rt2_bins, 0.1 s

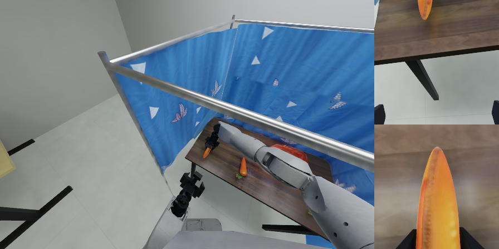R 593 -110 56, -38 28 -88, 58 81 1, 34. L 360 11 127, 69 -39 -61, -57 -81 -12, 89. Base. Camera 158 62 861, 66 0 -75, 0 -100 0

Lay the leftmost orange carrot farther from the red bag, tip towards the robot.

0 127 130 122 129 128 128 222 128 128 128 128 128 128 2 128 128 128
